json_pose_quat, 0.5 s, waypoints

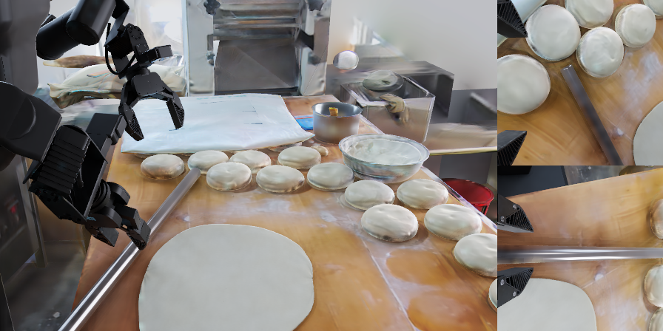R 212 -136 35, 14 56 -82, 97 -25 0, 47. L 228 217 81, 33 -33 -88, -71 -71 0, 108. Camera 389 -865 487, 3 92 -40, 100 -3 0
{"right": {"position": [0.212, -0.136, 0.035], "rotation": [0.185, -0.755, -0.582, -0.238], "gripper": 0.047}, "left": {"position": [0.228, 0.217, 0.081], "rotation": [0.094, 0.897, -0.370, 0.223], "gripper": 0.108}}

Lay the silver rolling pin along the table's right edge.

{"right": {"position": [0.213, -0.136, 0.027], "rotation": [0.183, -0.757, -0.579, -0.242], "gripper": 0.000}}
